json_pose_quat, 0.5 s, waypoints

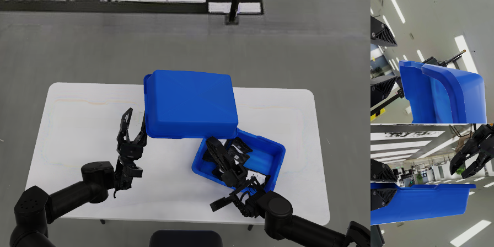R 464 -85 277, 80 58 15, 1 -27 96, 10. L 557 164 300, 83 -22 51, 5 -89 -46, 49. Camera 44 -16 1341, 41 2 -91, 3 -100 0
{"right": {"position": [0.464, -0.085, 0.277], "rotation": [0.269, 0.360, 0.543, 0.709], "gripper": 0.010}, "left": {"position": [0.557, 0.164, 0.300], "rotation": [0.133, -0.454, 0.198, -0.859], "gripper": 0.049}}

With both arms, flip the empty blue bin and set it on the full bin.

{"right": {"position": [0.437, -0.145, 0.256], "rotation": [0.295, 0.377, 0.549, 0.685], "gripper": 0.000}, "left": {"position": [0.536, 0.203, 0.269], "rotation": [0.129, -0.546, 0.189, -0.806], "gripper": 0.050}}
